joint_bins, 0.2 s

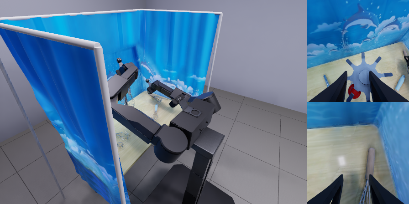R joints -52 32 27 -58 -31 -6 65, 767 -417 97, 60 -18 -78, -10 -98 15, 43. L joints 109 -8 -87 80 93 61 -58, 703 -34 412, 73 -16 -66, -21 -98 1, 37. Torso joints 120. Base. Camera -108 569 871, 53 -63 -56, -76 -64 0

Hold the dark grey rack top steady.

120 122 138 148 143 119 128 110 132 139 122 124 127 151 125 98 128 128 128 128
